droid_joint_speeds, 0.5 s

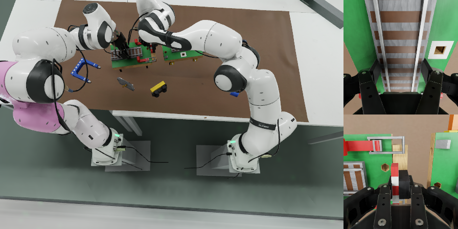R joints 36 44 19 -62 -14 104 43, 499 156 104, 0 1 -100, 20 -98 -1, 27. L joints -48 -13 34 -143 -9 139 -106, 467 296 86, 6 -25 -97, 98 21 0, 66. Camera -195 18 1042, 30 1 -95, 5 -100 1

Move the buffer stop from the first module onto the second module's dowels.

[-0.05, -0.07, 0.00, -0.12, 0.02, 0.05, -0.03, 0.99, -0.01, 0.00, 0.00, 0.00, -0.01, 0.00, 0.00, 0.70]
